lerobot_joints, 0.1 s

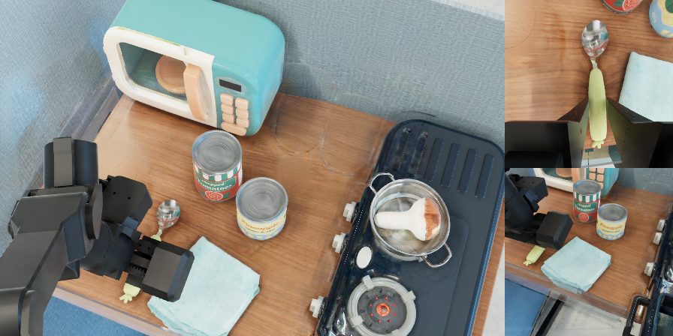R joints 27 88 43 -33 16 26, 263 82 24, 30 -15 -94, -4 -99 15, 16. Camera 22 -169 850, 45 18 -88, 37 -93 0
{"j1.pos": 27.2, "j2.pos": 87.8, "j3.pos": 42.6, "j4.pos": -33.0, "j5.pos": 16.0, "j6.pos": 26.2, "grip.pos": 19}

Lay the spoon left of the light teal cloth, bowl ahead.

{"j1.pos": 27.1, "j2.pos": 88.1, "j3.pos": 42.1, "j4.pos": -32.2, "j5.pos": 16.0, "j6.pos": 26.2, "grip.pos": 41}
